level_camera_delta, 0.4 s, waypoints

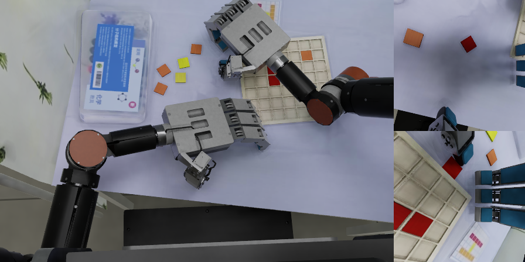R 65 897 462, -7 99 13, 12 14 -98, 18, tips -103 -69 133, -91 -98 127, -65 -115 124, -40 -130 120. L 31 873 187, -14 98 -13, 66 19 73, 141, tips -105 37 147, -155 202 129, -125 219 128, -94 233 127. Camera 907, 0 96 28, 100 0 0

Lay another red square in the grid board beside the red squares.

R504486501500500500503i500500500m500500500r500500500 L500500500500500500501i501499501m500499500r500500500
